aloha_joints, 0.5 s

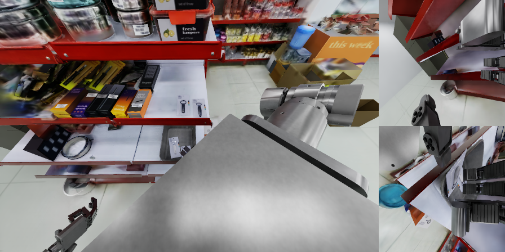R joints -120 91 -145 49 -147 -97 -56, 246 -227 77, 45 -3 -89, -80 44 -42, 38, tips -59 -67 136, -67 -111 133, -44 -130 133, -6 -90 64. L joints -110 -70 -153 2 -32 -68 60, 494 432 -26, 84 46 -28, 41 -89 -22, 129, tips -62 47 147, -94 191 126, -74 219 119, -11 105 32. Torso joints 23. Base. Head -45 55. Camera 43 -43 804, 42 -40 -81, -70 -71 -2
[-1.914, -1.219, -2.673, 0.033, -0.562, -1.192, 1.053, 1.00, -0.062, 0.047, 0.147, -0.094, 0.191, 0.126, -0.074, 0.219, 0.119, -0.011, 0.105, 0.032, -2.099, 1.588, -2.529, 0.857, -2.564, -1.693, -0.972, 0.31, -0.059, -0.067, 0.136, -0.067, -0.111, 0.133, -0.044, -0.130, 0.133, -0.006, -0.090, 0.064, 0.023, 0.000, 0.000, 0.000, -0.784, 0.958]

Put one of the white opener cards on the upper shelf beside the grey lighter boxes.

[-1.914, -1.219, -2.673, 0.033, -0.562, -1.192, 1.053, 1.00, -0.062, 0.047, 0.147, -0.095, 0.192, 0.126, -0.074, 0.219, 0.119, -0.011, 0.105, 0.032, -2.091, 1.587, -2.523, 0.848, -2.561, -1.693, -0.960, 0.32, -0.059, -0.067, 0.136, -0.067, -0.111, 0.133, -0.044, -0.130, 0.132, -0.006, -0.090, 0.064, 0.023, 0.000, 0.000, 0.000, -0.782, 0.958]
